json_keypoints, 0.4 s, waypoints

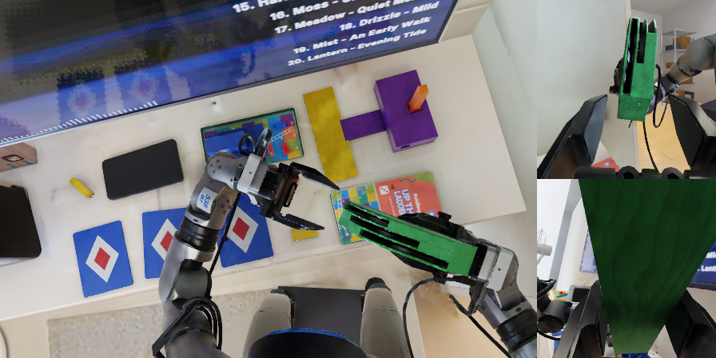R 201 -99 233, 17 81 56, 93 -32 17, 35. L 239 -4 201, -35 -87 35, -93 36 -5, 52. Camera 156 -6 850, 18 12 -98, 3 -99 -12
{"right": {"points": [180.0, -195.4, 165.5, 175.2, -89.7, 228.6, 226.6, -107.5, 238.1]}, "left": {"points": [281.8, 100.6, 158.8, 205.6, 9.5, 198.6, 273.2, -16.5, 202.6]}}

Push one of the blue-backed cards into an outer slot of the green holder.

{"right": {"points": [209.6, -206.2, 140.7, 205.9, -87.2, 158.5, 222.2, -90.1, 169.8]}, "left": {"points": [260.7, 91.3, 170.6, 166.1, 2.9, 186.1, 258.5, -33.3, 208.7]}}
